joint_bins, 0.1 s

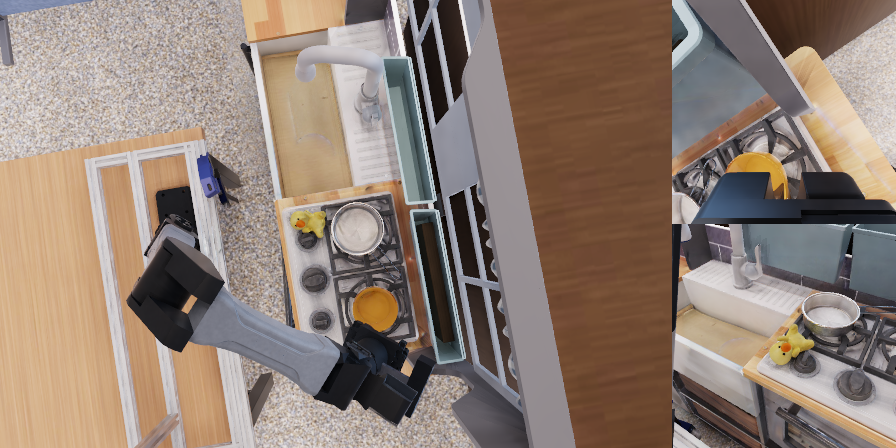R joints -42 111 84 -46 -18 -6, 319 -221 52, 40 4 -91, -50 -83 -25, 3. Camera 291 -72 962, 1 5 -100, 98 -17 0

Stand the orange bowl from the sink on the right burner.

128 128 128 128 128 128 0
